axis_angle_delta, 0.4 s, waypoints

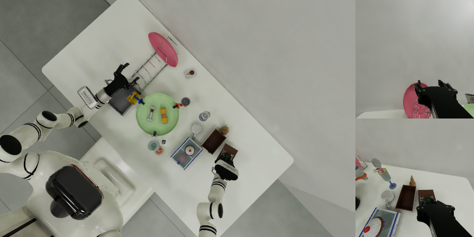R 469 -342 84, 62 12 -78, 21 -98 1, 18. L 447 217 212, 94 -17 29, -18 -98 1, 67. Camera 368 -105 1354, 6 4 -100, 68 -73 1

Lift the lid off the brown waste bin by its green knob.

right position: -0.1 -3.1 -3.4; rotation: 0.13 -0.11 0.99 4.6; gripper: 0.5
